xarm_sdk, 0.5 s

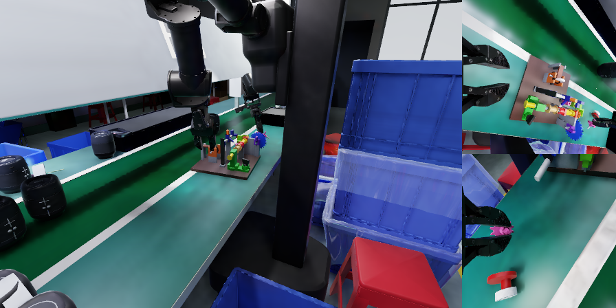R 123 -386 74, -38 17 -91, 48 -81 -34, 16. L 146 260 191, 24 -53 -82, -91 -42 0, 31. Camera -341 1039 533, 40 -83 -38, -90 -43 0
right.set_servo_cartesian([123.0, -386.5, 73.9, -159.3, 13.0, 35.6])
right.set_gripper_position(132)
left.set_servo_cartesian([146.2, 260.0, 190.9, 179.7, -35.3, -65.0])
left.set_gripper_position(248)

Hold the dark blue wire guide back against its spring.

right.set_servo_cartesian([120.7, -383.6, 87.5, -159.8, 12.5, 34.7])
right.set_gripper_position(0)
left.set_servo_cartesian([146.1, 259.8, 191.0, 179.7, -35.4, -64.9])
left.set_gripper_position(258)
